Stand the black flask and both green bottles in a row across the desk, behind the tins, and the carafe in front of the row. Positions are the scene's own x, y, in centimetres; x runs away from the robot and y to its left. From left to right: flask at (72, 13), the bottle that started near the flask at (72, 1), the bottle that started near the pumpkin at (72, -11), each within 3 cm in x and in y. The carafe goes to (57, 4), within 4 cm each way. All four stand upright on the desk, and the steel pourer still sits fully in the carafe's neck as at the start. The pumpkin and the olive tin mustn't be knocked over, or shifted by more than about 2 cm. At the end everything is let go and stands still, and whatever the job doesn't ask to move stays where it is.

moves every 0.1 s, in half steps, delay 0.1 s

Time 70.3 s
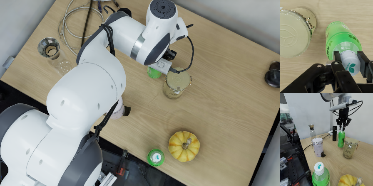C575 R518751351500600499411501545030e459636260

R498502496
R498502496
hold
hold
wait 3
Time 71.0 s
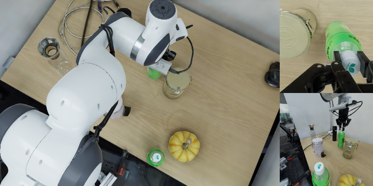C575 R517752351500600499411501545030e459636260

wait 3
R500500524
R498500548
R497500577
R499504600
R501510606
R504514612
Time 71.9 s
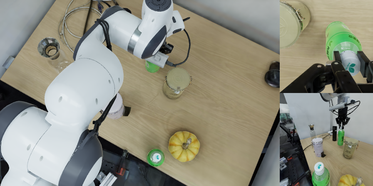C575 R515750358501600501411500545030e459637263

R506516614
R508516612
R509526606
R508534594
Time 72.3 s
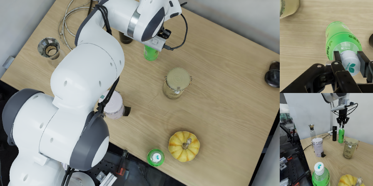C575 R514750372501600501411501545030e461642271

R511536577
R511544557
R512544541
R509544531
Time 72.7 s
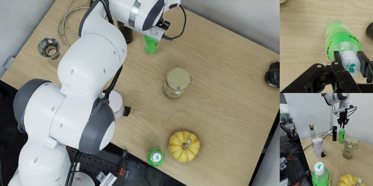C575 R514754381501600500411501545030e463648278

R508532523
R506526520
R506524518
R503524514
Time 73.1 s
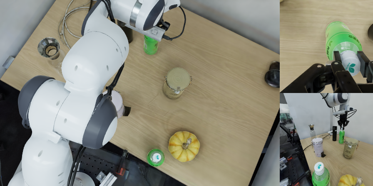C575 R514758382501600499411501545030e464651281

R501524510
R501524508
R501524506
R500522504
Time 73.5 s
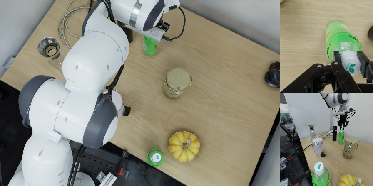C575 R513759381500600498411501545030e464651281

R501520506
R501516508
R503514510
R503512512
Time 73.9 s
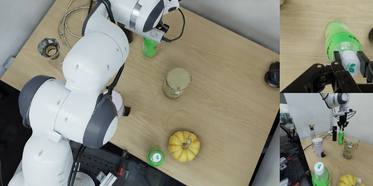C575 R513760380500600498411501545030e464651281

R503512512
R503512512
R503512512
R503512512
R503512510
R501512508
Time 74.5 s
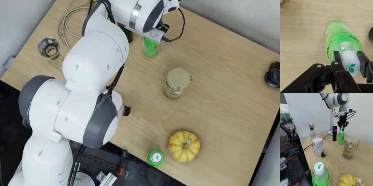C575 R513760381500600499411501545030e464651281

R501510506
R500510504
R500510504
R500510504
R500510504
R500510504
R500510504
R500510504
R500510504
R500510502
R498510502500500502540
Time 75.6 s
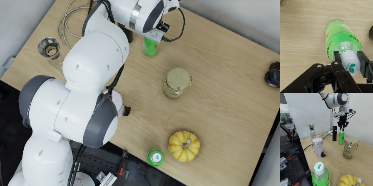C575 R514760381501600499411501545030e464651281

R498510502500500502540
R498510502500500502539
R498502502500500502530
R500490502502500502521
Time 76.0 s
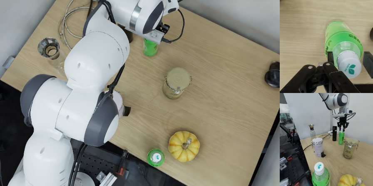C575 R513763382501600499411501545053e464652282

R500482502502500502512
R500482500
R500482500
R500482500
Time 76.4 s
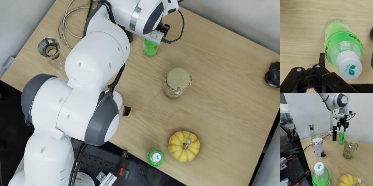C575 R513764382501600499411501545069e464652282

R500482500
R500482500
R500482500
R500482498
R500484496
R501462494
R501440492
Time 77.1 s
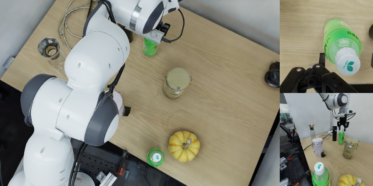C575 R514763383501600500411500546069e464652282

R502414478
R500398460
R498410430494498503500
R498428408494498503500
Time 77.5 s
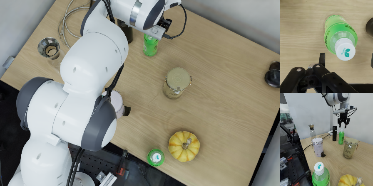C575 R514752383501600502411500546069e463649278

R496458386494498503500
R495480372494498503500
R495492370494496503500
R495496372
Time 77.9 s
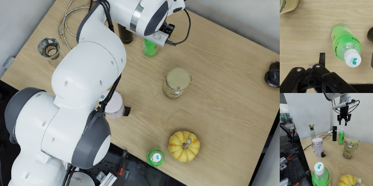C575 R515746371500600501411500546069e461642270

R495496376
R493494378
R493494378
R495492378
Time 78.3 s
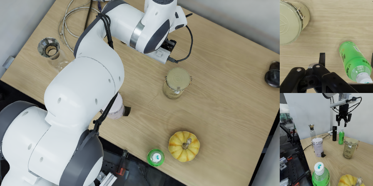C575 R516745356499600499411499546069e458636260

R495492380
R495494380
R497494378
R497494380
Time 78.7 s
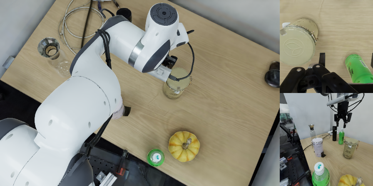C575 R516745341498600500411498546069e455632250

R499494380
R499494380499496494500
R498496382499496494500
R498496382
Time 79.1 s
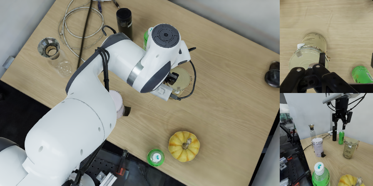C575 R517744327498600500411498546069e451629240

R498496382
R498496384
R498496384
R498496384
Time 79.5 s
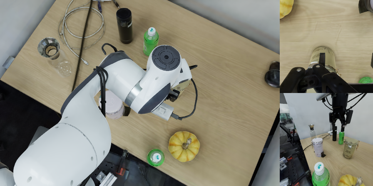C575 R517743312499600499411499547069e446627230

R498496386
R496496386
R496498384
R494498386
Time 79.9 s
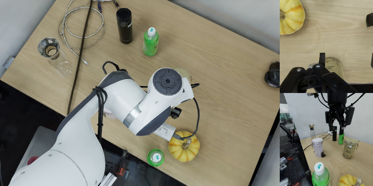C575 R518743297499600500412499547069e441628220

R494498384
R492498384
R490498384
R488500389
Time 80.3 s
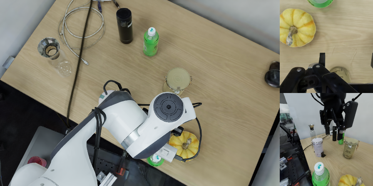C575 R519743283501600501412500547069e435629212

R487502397
R486504413
R486510427
R484516437496496502500
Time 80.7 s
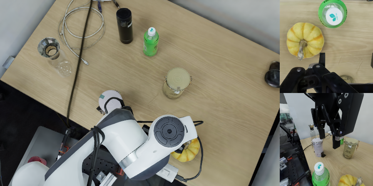C575 R520743271501600502412500547069e429631205

R485518445496496502500
R488518451496496502500
R490514457496496502500
R493514461496496500500
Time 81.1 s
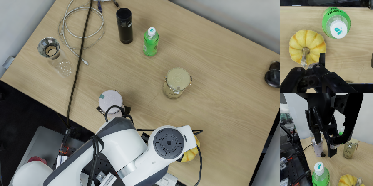C575 R519744266500600502412500547069e426632203

R493510466496496500500
R493514468496496500500
R493516470
R494518472
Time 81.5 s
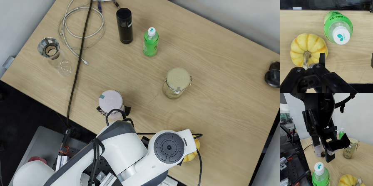C575 R519745263500600501412499547069e426633203

R494514476
R496512480
R496508482
R499508484
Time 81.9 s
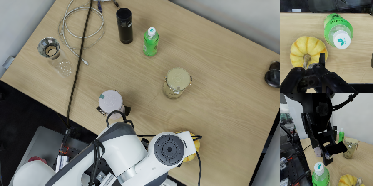C575 R518746262499600501412499547069e426633203

R499508484
R499508484
R499508484
R499508484
R497506488
R497504492
hold
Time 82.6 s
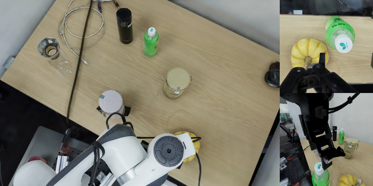C575 R518747260499600500411500546069e425633202

hold
hold
hold
hold
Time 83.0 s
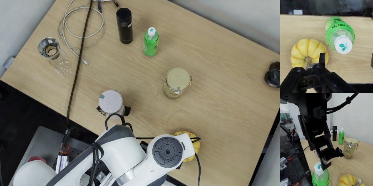C575 R518747260500600500411500545069e425633202

hold
R500522496
R499542494
R497562492
R499572492
R501566494
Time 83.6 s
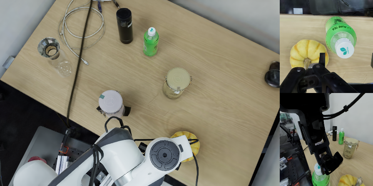C575 R518752259501600501411500545069e426633203

R504556496
R506540495
R506530497
R506518497496500502460
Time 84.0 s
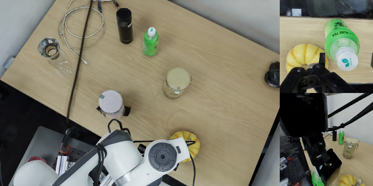C575 R517759259501600501411500545069e430631206

R506512499498500502460
R506508499498500500460
R506506499498500500460
R504506500498500500460
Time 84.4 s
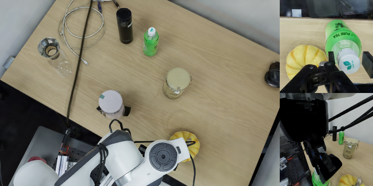C575 R517761258501600501411500545041e431630207

R504506500498500502465
R504506500498500502471
R504506500498500502471
R502506500498500502471
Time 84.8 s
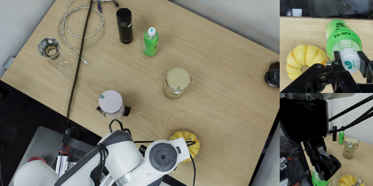C575 R518761258501600501411500545030e431630207

R502506500
R502506500
R502506500
R502506500
R502488500
R502470500
R502448500
R500428500
R496434502
R492448505
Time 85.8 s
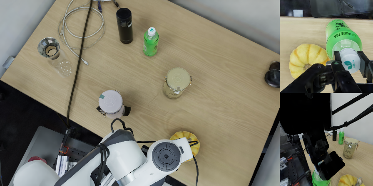C575 R519757258500600500411500545030e430631206

R488466505
R486476503
R488480503
R488482503
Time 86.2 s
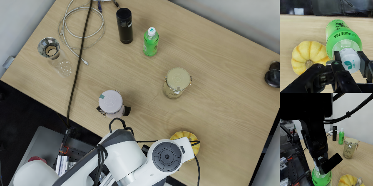C575 R519754258501600501411501545030e428632204

R488482503
R488482503
R488482503
R488482503
R490482503
R492486503
R496492502
